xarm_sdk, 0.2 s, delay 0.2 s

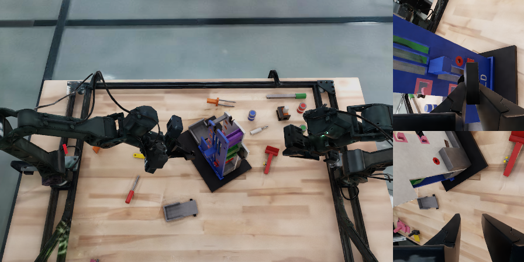R 9 -236 219, 2 58 -82, -3 -82 -58, 19. L 36 53 162, -12 -85 -52, -44 52 -74, 9. Camera -310 11 1041, 43 1 -90, 0 -100 -1
right.set_servo_cartesian([9.4, -236.1, 218.8, -144.7, 0.2, -2.3])
right.set_gripper_position(203)
left.set_servo_cartesian([36.4, 52.8, 161.8, -125.3, -25.6, -171.0])
left.set_gripper_position(92)

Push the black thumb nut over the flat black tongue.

right.set_servo_cartesian([9.6, -236.2, 218.9, -144.6, 0.1, -2.3])
right.set_gripper_position(207)
left.set_servo_cartesian([46.4, 37.2, 205.3, -110.3, -15.9, -177.5])
left.set_gripper_position(0)
